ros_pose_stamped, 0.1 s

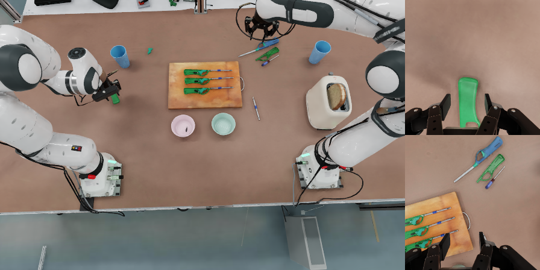R 496 -236 296, 0 0 -100, -27 -96 1, 51. L 382 499 33, 0 -1 -100, -46 89 -1, 59. Camera -230 25 1098, 33 0 -94, -4 -100 -1
right_pose: {position: {x: 0.4962, y: -0.2359, z: 0.2955}, orientation: {x: 0.991, y: -0.135, z: -0.002, w: 0.002}}
right_gripper: {position: 0.0507}
left_pose: {position: {x: 0.3816, y: 0.4988, z: 0.0327}, orientation: {x: 0.235, y: -0.972, z: 0.005, w: 0.000}}
left_gripper: {position: 0.0590}

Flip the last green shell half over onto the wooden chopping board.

right_pose: {position: {x: 0.4960, y: -0.2356, z: 0.2953}, orientation: {x: 0.991, y: -0.135, z: -0.002, w: 0.002}}
left_pose: {position: {x: 0.3861, y: 0.4986, z: 0.0136}, orientation: {x: 0.236, y: -0.972, z: 0.003, w: 0.002}}
left_gripper: {position: 0.0593}
